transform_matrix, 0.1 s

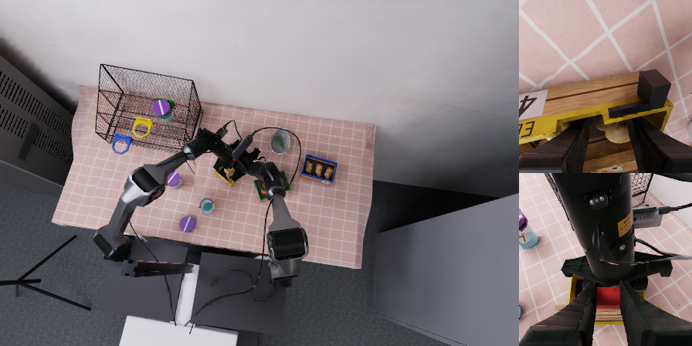R 355 -74 148, 37 61 -70, 86 -51 0, 21. L 387 -62 35, -1 -36 -93, 80 -56 21, 36. Camera -6 -209 1212, 29 4 -96, 14 -99 1
right matrix: 0.356 0.860 0.366 0.355 0.606 -0.511 0.610 -0.074 0.711 0.005 -0.703 0.148; gripper: 0.021
left matrix: 0.597 0.802 -0.008 0.387 0.748 -0.560 -0.356 -0.062 -0.290 0.207 -0.934 0.035; gripper: 0.036

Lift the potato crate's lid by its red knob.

right matrix: 0.358 0.859 0.366 0.355 0.605 -0.512 0.610 -0.073 0.711 0.004 -0.703 0.148; gripper: 0.000
left matrix: 0.599 0.801 -0.005 0.387 0.747 -0.561 -0.357 -0.061 -0.289 0.210 -0.934 0.033; gripper: 0.035
